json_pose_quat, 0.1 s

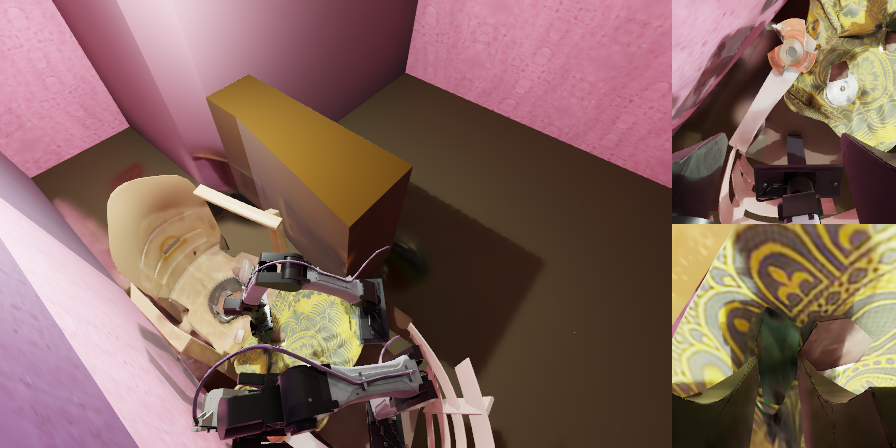R 383 -129 60, -3 7 -100, -98 -19 2, 28. L 272 187 545, 49 -2 -87, 0 -100 2, 87. Camera 136 265 1327, -3 -58 -82, -100 5 0
{"right": {"position": [0.383, -0.129, 0.060], "rotation": [0.018, -0.770, 0.637, 0.035], "gripper": 0.028}, "left": {"position": [0.272, 0.187, 0.545], "rotation": [0.011, 0.967, 0.001, 0.253], "gripper": 0.087}}

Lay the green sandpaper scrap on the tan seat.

{"right": {"position": [0.436, -0.144, 0.087], "rotation": [0.043, -0.821, 0.569, -0.037], "gripper": 0.009}}
